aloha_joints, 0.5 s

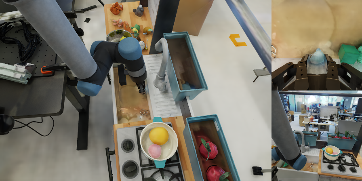R joints -201 -25 100 -177 -88 154, 642 -96 -72, 20 -4 -98, -8 99 -6, 33. Camera 580 -488 669, 3 46 -89, 100 -5 1
[-3.513, -0.433, 1.745, -3.088, -1.536, 2.685, 0.39]

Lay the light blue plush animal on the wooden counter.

[-3.514, -0.422, 1.747, -3.095, -1.533, 2.684, 0.00]
